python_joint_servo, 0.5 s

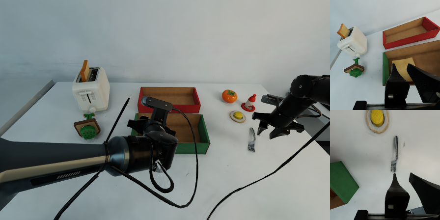R joints -10 96 -70 0 62 13, 333 -357 103, 9 -3 -100, -42 -91 -1, 35. L joints -58 99 -61 70 59 -90, 340 72 151, 81 18 -55, -3 -94 -34, 33. Camera 15 32 512, 73 -2 -68, -1 -100 2
right.servo_j([-0.183, 1.682, -1.228, 0.000, 1.079, 0.223])
right.gripper.move(0.035)
left.servo_j([-1.018, 1.723, -1.070, 1.226, 1.024, -1.573])
left.gripper.move(0.033)

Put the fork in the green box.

left.servo_j([-0.769, 1.637, -1.058, 1.217, 0.893, -0.740])
left.gripper.move(0.048)
